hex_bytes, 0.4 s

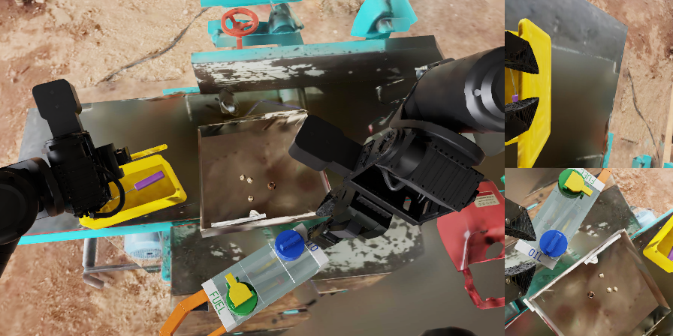R 105 570 213, -28 95 14, 44 0 90, 29. L -274 617 356, -22 80 56, 93 0 36, 31. Camera 757, 0 88 48, 100 0 0

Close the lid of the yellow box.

800800800800800800AFD5447FD89380177C815AE3
